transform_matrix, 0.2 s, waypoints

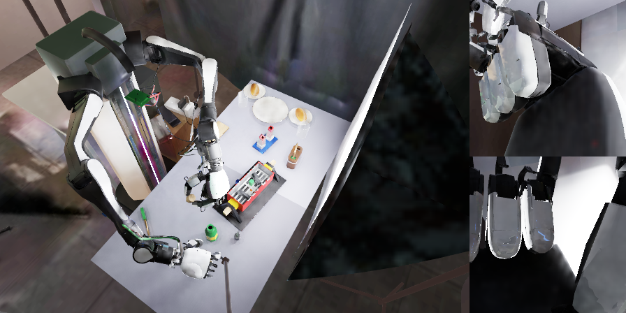R 553 -316 70, 3 86 -51, -100 2 -1, 55, tips 31 110 74, 34 29 80, 22 74 4, 40 70 -7, 51 71 -24. L 441 -234 231, -40 -89 -20, 81 -25 -53, 25, tips 35 -94 82, 36 -42 83, 20 -70 21, 33 -71 6, 48 -69 -7. Camera 799 -554 1161, -28 49 -83, 87 50 0
right matrix: -0.004 -1.000 0.027 0.553 -0.509 0.025 0.861 -0.316 -0.861 -0.010 -0.508 0.070; gripper: 0.055; thumb: 0.031 0.110 0.074; index: 0.034 0.029 0.080; middle: 0.022 0.074 0.004; ring: 0.040 0.070 -0.007; little: 0.051 0.071 -0.024
left matrix: -0.420 0.813 -0.404 0.441 0.376 -0.249 -0.893 -0.234 -0.826 -0.527 -0.201 0.231; gripper: 0.025; thumb: 0.035 -0.094 0.082; index: 0.036 -0.042 0.083; middle: 0.020 -0.070 0.021; ring: 0.033 -0.071 0.006; little: 0.048 -0.069 -0.007

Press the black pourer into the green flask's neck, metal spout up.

right matrix: -0.005 -0.998 0.055 0.586 -0.517 0.050 0.855 -0.311 -0.856 -0.024 -0.516 0.074; gripper: 0.062; thumb: 0.031 0.109 0.074
left matrix: -0.501 0.742 -0.445 0.430 0.353 -0.295 -0.888 -0.230 -0.790 -0.602 -0.114 0.248; gripper: 0.000
